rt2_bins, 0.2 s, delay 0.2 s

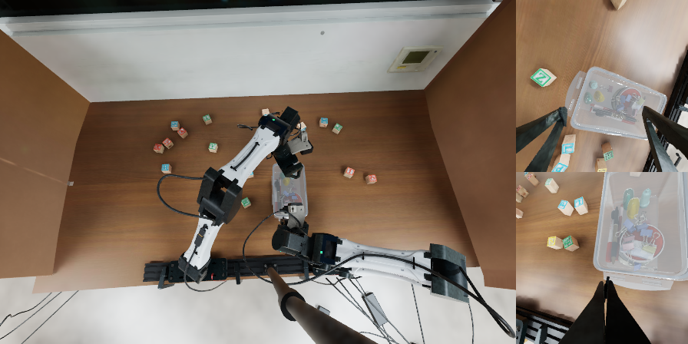R 141 -52 102, 56 28 -78, 6 -95 -30, 0. L 337 -93 137, -14 -37 -92, -92 -30 26, 95. Camera 15 41 918, 36 -2 -93, -5 -100 0

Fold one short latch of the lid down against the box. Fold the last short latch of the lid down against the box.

0 129 127 128 128 127 126 255 127 126 124 126 127 121 1
